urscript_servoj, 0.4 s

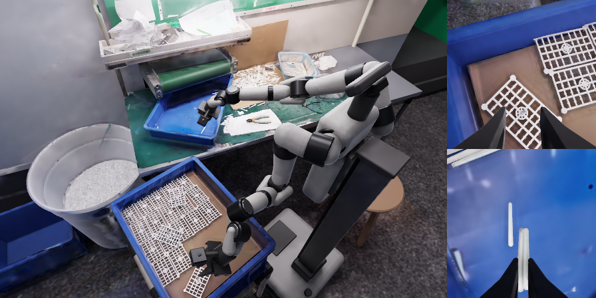R joints -50 -16 -48 -46 -50 15 -63, 594 148 80, 31 17 -94, 81 47 35, 7. L joints 4 -8 99 -135 -58 66 -83, 28 601 111, 28 64 -72, 92 -39 1, 25. Camera -212 714 983, 50 -43 -75, -65 -76 0
servoj([-0.8746, -0.2868, -0.8340, -0.8083, -0.8668, 0.2596, -1.0951]) # right
rq_move(236) # right
servoj([0.0759, -0.1319, 1.7313, -2.3586, -1.0164, 1.1590, -1.4483]) # left
rq_move(184) # left

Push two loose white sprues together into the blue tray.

servoj([-0.8120, -0.4355, -0.6241, -0.5949, -1.1123, 0.1440, -1.0249]) # right
rq_move(249) # right
rq_move(182) # left
